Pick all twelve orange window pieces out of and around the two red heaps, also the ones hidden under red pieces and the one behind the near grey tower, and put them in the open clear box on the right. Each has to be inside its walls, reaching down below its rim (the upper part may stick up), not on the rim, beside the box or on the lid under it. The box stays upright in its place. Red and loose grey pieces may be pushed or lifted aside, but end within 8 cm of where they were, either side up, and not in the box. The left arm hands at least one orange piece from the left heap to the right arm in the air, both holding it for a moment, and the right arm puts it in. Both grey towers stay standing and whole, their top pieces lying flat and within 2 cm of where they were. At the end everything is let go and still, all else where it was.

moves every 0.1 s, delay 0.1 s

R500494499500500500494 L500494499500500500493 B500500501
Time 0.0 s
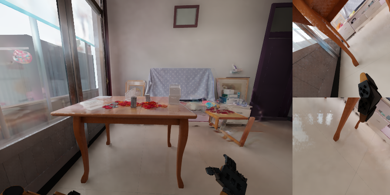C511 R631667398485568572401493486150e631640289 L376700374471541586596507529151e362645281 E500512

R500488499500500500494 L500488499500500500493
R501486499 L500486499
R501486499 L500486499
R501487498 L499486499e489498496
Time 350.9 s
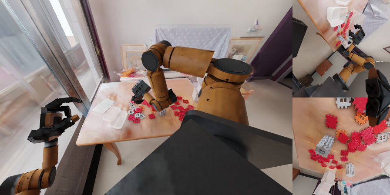C542 R489648412532591526502527404069e507547365 L415590325597498525475490596069e394634202 E462542

R504548493498479498500e499550502
R506533492498486498500e501534501
R504514496499495498500e501514500
R501503499
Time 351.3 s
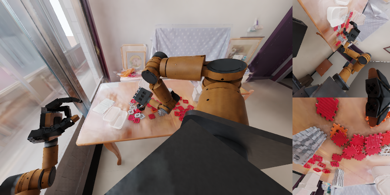C542 R491662410528591530523524406069e506562366 L415590325597498525475490596069e394634202 E462542

hold
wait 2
R499505499
R499510499
R500509499
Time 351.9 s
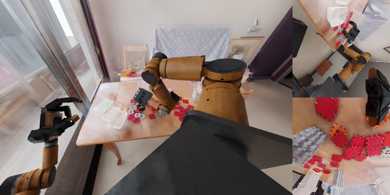C542 R490664410528591530523524406069e506563366 L415590325597498525475490596069e394634202 E462542

R500506499
R500505500
R500506500
R505504497
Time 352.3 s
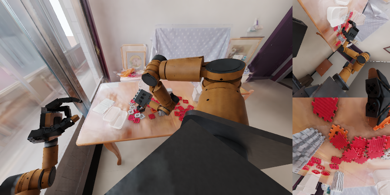C542 R490666410528591530523524406069e506566365 L415590325597498525475490596069e394634202 E462542

R510501494
R512501493
R513501493e504508506
R509501496e504506507
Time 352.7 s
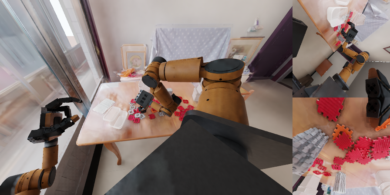C542 R494666407528591530523524406069e507569366 L415590325597498525475490596069e394634202 E462542

R509501497
R511500495
R510501495
R509501495
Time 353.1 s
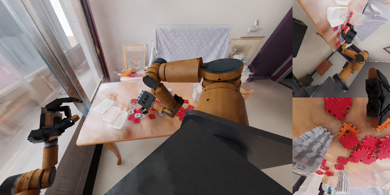C542 R498666405528591530523524406068e507570367 L415590325597498525475490596069e394634202 E462542

R505495497
R501489500
R495488500
R491490498
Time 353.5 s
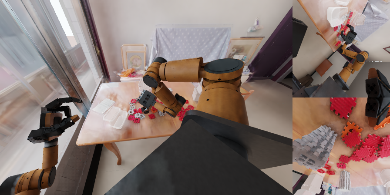C542 R499663404528591530523524406069e507568367 L415590325597498525475490596069e394634202 E462542

R490491497
R490491497
R489490497
R489490497
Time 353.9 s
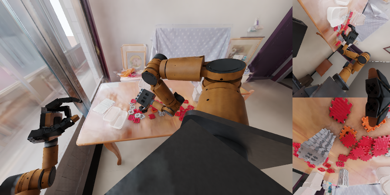C542 R495659403528591530523524406069e506563366 L415590325597498525475490596069e394634202 E462542

R491492498
R491492498
R490491497
R489491497e501489503
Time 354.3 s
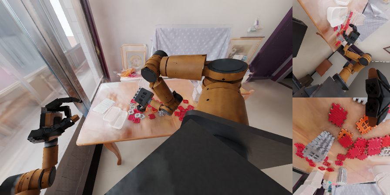C542 R491655402528591530523524406069e505557365 L415590325597498525475490596069e394634202 E462542

R489491497e502489504
R490491498
R490491498
R491492498
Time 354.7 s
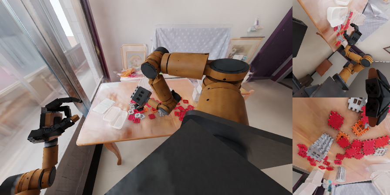C542 R486652401528591530523524406069e506552365 L415590325597498525475490596069e394634202 E462542

R495490499
R499487500
R500488500
R500494500
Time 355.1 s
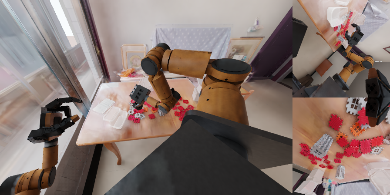C542 R485647401528591530523524406069e506548364 L415590325597498525475490596069e394634202 E462542

hold
hold
hold
R503503501
R507507502
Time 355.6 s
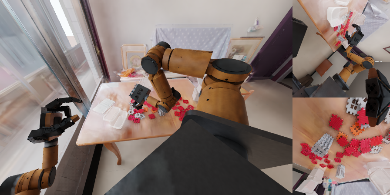C542 R485647401528591530523524406069e506548365 L415590325597498525475490596069e394634202 E462542

R510509503
R511509503
R511509503
R508507503
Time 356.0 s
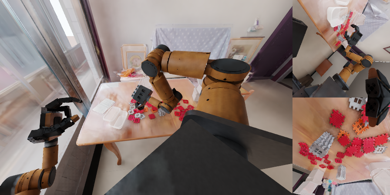C542 R490651402528591530523524406069e506552367 L415590325597498525475490596069e394634202 E462542

R508508503e503512509
R509509503e504515510
R511510503
R511510503
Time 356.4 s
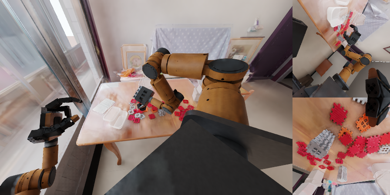C542 R493654403528591530523524406069e507557369 L415590325597498525475490596069e394634202 E462542

R510510503
R506506502
R505508501
R505512501
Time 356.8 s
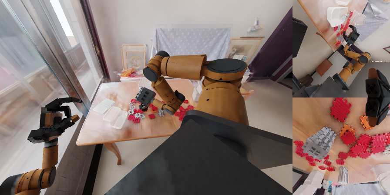C542 R496657404528591530523524406069e508562371 L415590325597498525475490596069e394634202 E462542

R506513501
R504509501
R502509500
R500511500
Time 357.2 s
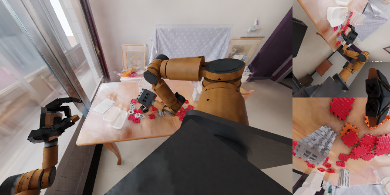C542 R498662405528591530523524406069e509567371 L415590325597498525475490596069e394634202 E462542

R500510500
R500507500
R495504502
R490501505
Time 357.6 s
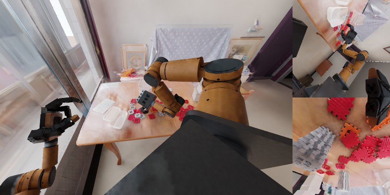C542 R497665405528591530523524406069e509569370 L415590325597498525475490596069e394634202 E462542

R490500504
R490500504
R488500505
R490499504
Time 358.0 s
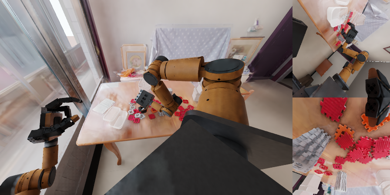C542 R493665407528591530523524406069e508567370 L415590325597498525475490596069e394634202 E462542

R490499504
R489500506
R493500504
R498494500
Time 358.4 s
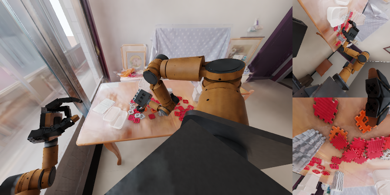C542 R489665409528591530523524406069e508564370 L415590325597498525475490596069e394634202 E462542

R500488499
R500490500
R502492497499503503500e503497507
R504492492498507506500e503499508
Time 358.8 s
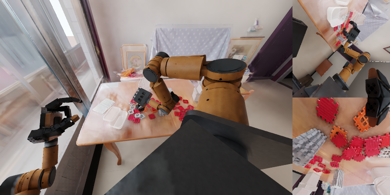C542 R489661408527592529521524405069e508562371 L415590325597498525475490596069e394634202 E462542

R503496495498505503500
R503500493497506503500
R505500491497509506500
R505501491498507505500
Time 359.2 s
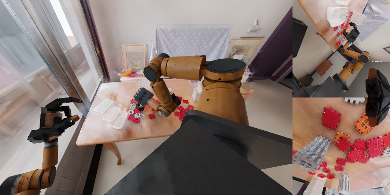C542 R491659405522595523508521403069e509563372 L415590325597498525475490596069e394634202 E462542

R505502492498506505500
R504503491497507505500
R504503492497507504500
R503501494498505503500
